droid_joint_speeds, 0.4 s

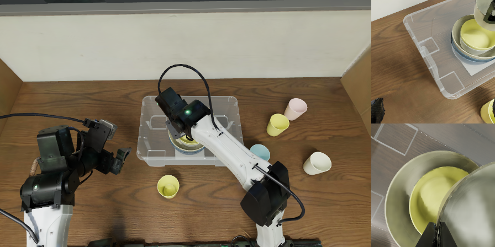R joints 40 116 113 -64 17 8, 403 11 194, 45 0 -89, 40 -90 20, 4. L joints 7 60 67 -53 28 26, 289 214 287, 67 -37 -64, -48 -88 0, 92. Camera 21 20 883, 49 -2 -87, -3 -100 1

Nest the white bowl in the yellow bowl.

[0.04, 0.04, -0.19, 0.23, -0.01, -0.02, 1.00, 0.00, 0.00, 0.00, 0.00, 0.00, 0.00, 0.00]
